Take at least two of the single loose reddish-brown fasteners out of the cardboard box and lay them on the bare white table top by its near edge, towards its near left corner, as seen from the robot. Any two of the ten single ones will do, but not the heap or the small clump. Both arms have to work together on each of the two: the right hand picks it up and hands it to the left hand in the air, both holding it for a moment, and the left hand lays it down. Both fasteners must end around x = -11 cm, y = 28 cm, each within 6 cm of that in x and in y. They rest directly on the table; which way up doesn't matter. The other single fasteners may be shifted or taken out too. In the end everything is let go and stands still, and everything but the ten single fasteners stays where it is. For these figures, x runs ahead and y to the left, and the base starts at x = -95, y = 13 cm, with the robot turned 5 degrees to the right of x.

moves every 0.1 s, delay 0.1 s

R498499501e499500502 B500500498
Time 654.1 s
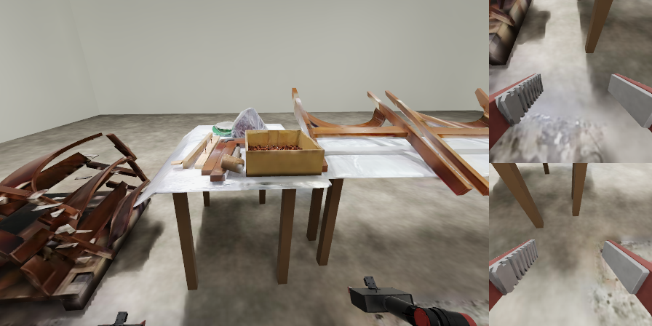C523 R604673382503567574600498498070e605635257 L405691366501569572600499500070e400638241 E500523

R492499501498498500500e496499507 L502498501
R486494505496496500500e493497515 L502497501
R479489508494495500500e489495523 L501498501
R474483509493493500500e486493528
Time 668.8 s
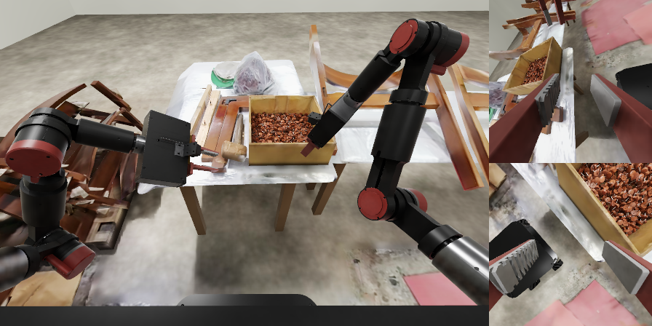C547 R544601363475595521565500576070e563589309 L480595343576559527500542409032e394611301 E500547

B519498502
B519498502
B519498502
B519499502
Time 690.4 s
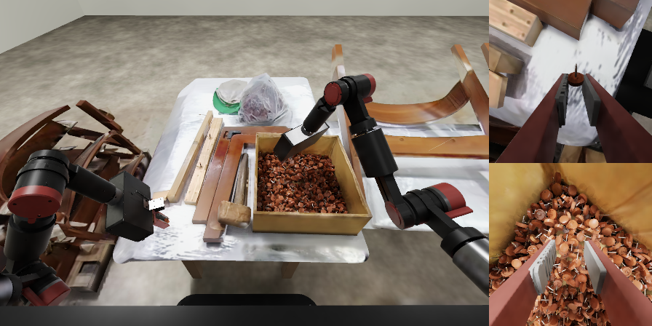C547 R533630373480594527580500560030e583598306 L444636319534593513536500407014e384621282 E500547

R520502476498478501500e524510496
R523501472499475500500e527510495
R525501470499474500500e528510494
R526501469499473501500e527509492
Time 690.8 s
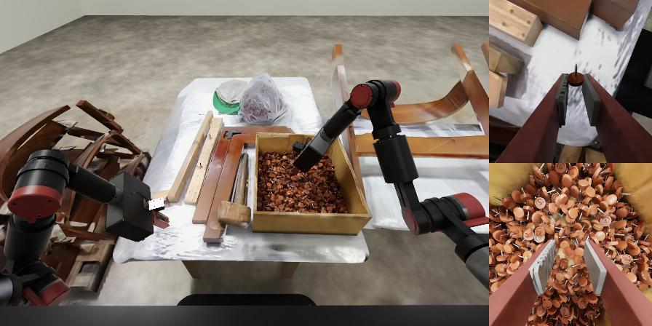C547 R540630363473595518559501581030e591602304 L444636319534593513536500407014e384621282 E500547

R526500468500473501500e527509491
R524500469501475501500e526508491
R522500471502478501500e523507491
R520500475501481501500e519506492
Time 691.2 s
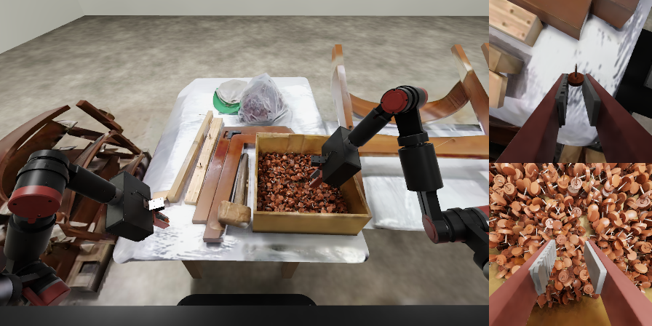C547 R551631349467594505518501598030e603606301 L444636319534593513536500407014e384621282 E500547

R515500482501486500500e513503494
R509499489501492500500e508502497
R504499496500497500500e503500499
hold
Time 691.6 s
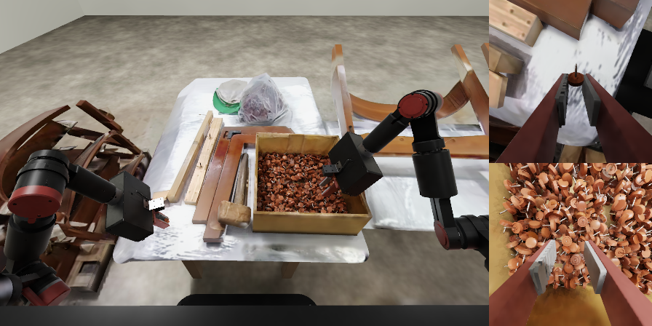C547 R557630342466594501501499600030e609608298 L444636319534593513536500407014e384621282 E500547

hold
hold
hold
R499503499500500500490 L500504500
R498505499500500500490 L500507500
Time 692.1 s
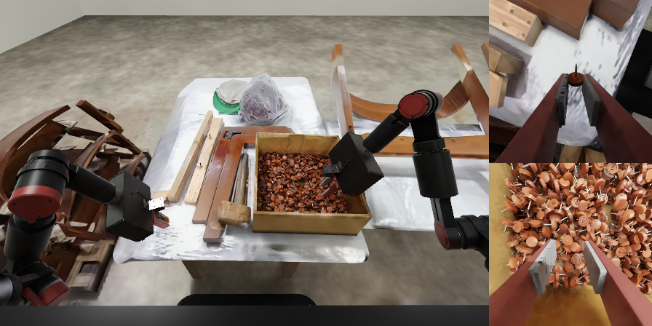C547 R557631342466594501500499600030e609608298 L444636319534593513536500407014e384621282 E500547

R498505499500500500495 L500508500
R499504499 L500507500
R499503499 L500506499
R499503500e493504498 L500505499
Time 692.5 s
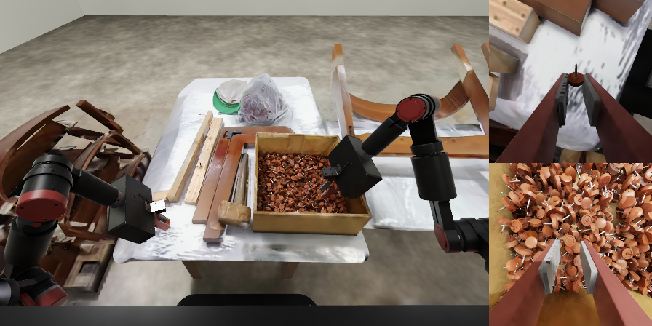C547 R557633341467594500500500600021e608609297 L444639319534593513536500407014e383622280 E500547

R499503500e492504498 L500504500
R498503499 L500504500
R499502499 L500504500
R499502500 L500504500
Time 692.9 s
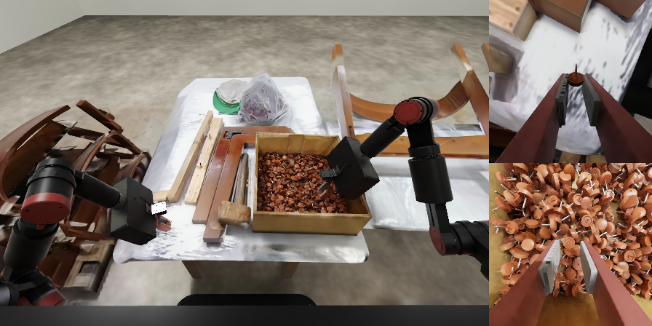C547 R556634341466594501501500600021e607610297 L444641319535593513536500407014e383623278 E500547

R499502500 L500503500
R499502500 L500503500
R499502499 L500503500
R499501500e493503498 L500503500
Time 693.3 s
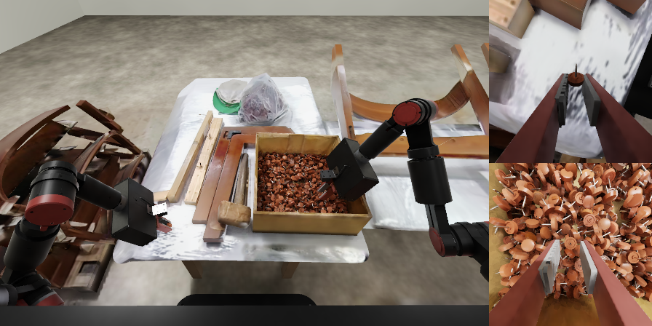C547 R556635341467594500500500600021e606611296 L444642319535593513536500407014e382624277 E500547

R499502500e493503498 L500503500
R499502499 L500503500
R500502499 L500503500
R499502500 L500503500
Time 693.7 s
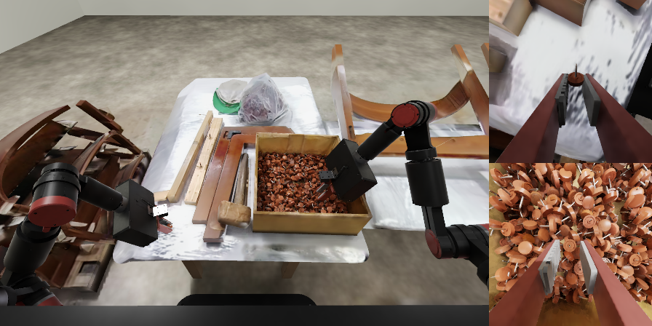C547 R555636341466594501501500600021e605612295 L444644319534593513536500407014e382624276 E500547

L500503500
R500501500 L500503500
R500501500 L500502500
hold
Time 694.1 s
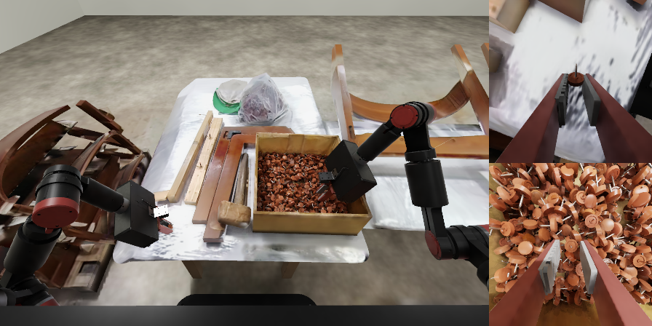C547 R555636341467594500500500600021e605612295 L444645319534593513536500407014e382625275 E500547

Re495501499
Re495501499
hold
hold
